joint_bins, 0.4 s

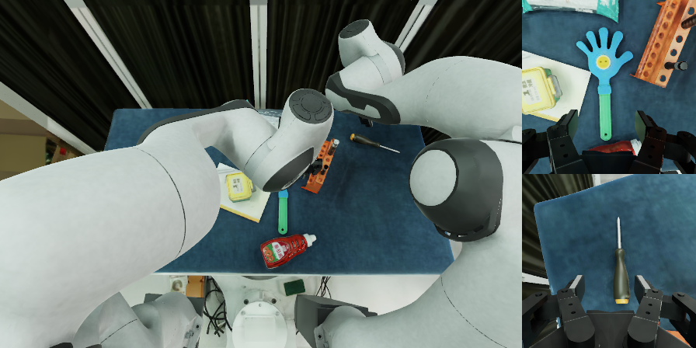R joints -14 36 20 -94 -43 114 86, 651 -322 135, -9 -45 -89, -97 26 -3, 56. L joints -42 -2 3 -137 3 138 -85, 396 -57 208, 7 -1 -100, -2 -100 1, 62. Camera 118 6 872, 38 2 -93, 7 -100 0

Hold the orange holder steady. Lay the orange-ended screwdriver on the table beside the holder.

130 127 125 128 130 128 127 168 128 128 128 128 128 128 128 186
